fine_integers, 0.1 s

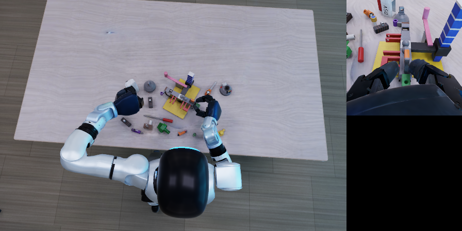R 302 -71 86, 40 76 -52, 89 -45 4, 15, tips -16 79 125, -14 100 124, -51 51 53. L 295 213 187, 71 17 -68, 4 -98 -20, 26, tips 2 66 126, 3 99 132, 43 43 56. Camera 31 27 996, 23 1 -97, 3 -100 0
30246,-7069,8564,-20120,-12684,-11639,1468,-1573,7922,12545,-1421,10006,12373,-5127,5091,5342,29543,21275,18735,-27081,674,-11376,2610,249,6563,12622,329,9856,13155,4274,4253,5636

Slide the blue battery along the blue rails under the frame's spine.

29011,-7725,10604,-19753,-14901,-11699,2181,-1558,7988,12525,-1421,10004,12373,-5127,5091,5340,29543,21280,18727,-27083,688,-11360,3201,227,6652,12604,322,9826,13146,4274,4254,5634
